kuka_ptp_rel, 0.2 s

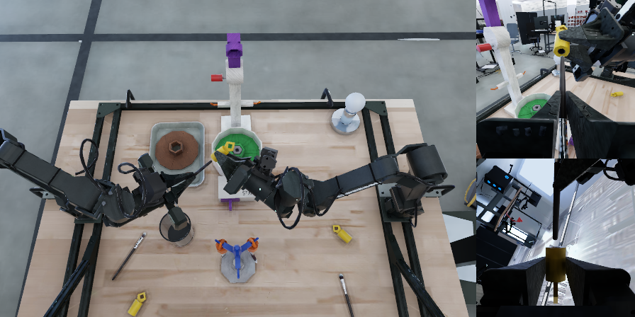R joints 9 107 65 53 45 47, 46 51 307, 60 79 15, -53 25 81, 22. L joints -24 64 39 7 -57 -10, 6 124 267, 55 -82 -16, -84 -54 -8, 6. Camera -294 4 1020, 42 1 -91, 0 -100 -1

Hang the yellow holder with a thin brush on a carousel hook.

R: GRIP(0.0)
L: PTP_REL {A1 1.07, A2 0.22, A3 0.29, A4 0.48, A5 1.30, A6 0.60}
L: GRIP(0.0)
